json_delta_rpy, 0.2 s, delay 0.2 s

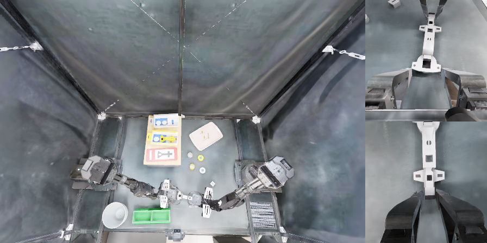R -147 -124 31, 11 46 -88, 98 -19 2, 14. L -121 6 18, -7 -72 -69, -99 10 0, 48. Camera -164 1 1135, 44 -2 -90, 1 -100 3

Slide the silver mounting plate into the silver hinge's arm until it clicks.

{"right": {"position": {"x": 0.3, "y": 1.9, "z": -0.6}, "grip": 0.00}, "left": {"position": {"x": 0.3, "y": -0.1, "z": 0.0}, "grip": 0.08}}
